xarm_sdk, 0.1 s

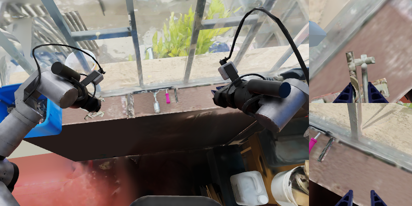R 499 -204 146, 56 36 -75, 53 -85 0, 21. L 489 244 41, 26 -19 -95, -60 -80 0, 18. Camera 151 0 850, 39 2 -92, 0 -100 -2
right.set_servo_cartesian([498.9, -204.2, 145.9, -179.8, -41.8, 32.0])
right.set_gripper_position(172)
left.set_servo_cartesian([489.5, 243.9, 41.3, 180.0, -18.6, -36.6])
left.set_gripper_position(145)

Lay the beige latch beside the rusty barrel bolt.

right.set_gripper_position(178)
left.set_servo_cartesian([490.6, 231.2, 40.6, 180.0, -18.6, -28.6])
left.set_gripper_position(0)
